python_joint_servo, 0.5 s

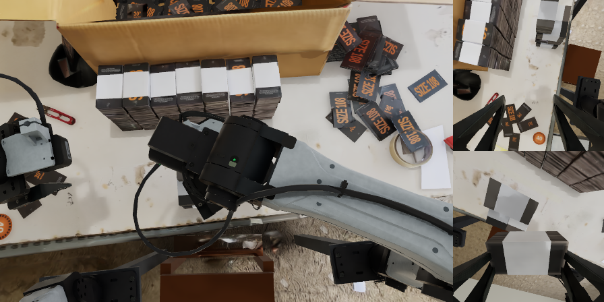R joints 61 107 101 -81 2 35, 182 -2 176, 6 2 -100, 43 -90 1, 89. L joints 10 78 74 -83 26 90, 236 278 211, 13 -42 -90, -98 -18 -6, 74. Camera 115 10 707, 22 -2 -97, -11 -99 0
right.servo_j([1.061, 1.864, 1.758, -1.418, 0.042, 0.611])
right.gripper.move(0.089)
left.servo_j([0.182, 1.355, 1.299, -1.449, 0.455, 1.564])
left.gripper.move(0.074)

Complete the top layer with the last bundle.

right.servo_j([1.162, 2.012, 1.933, -1.443, 0.106, 1.129])
right.gripper.move(0.075)
left.servo_j([0.316, 1.407, 1.344, -1.529, 0.405, 1.730])
left.gripper.move(0.075)
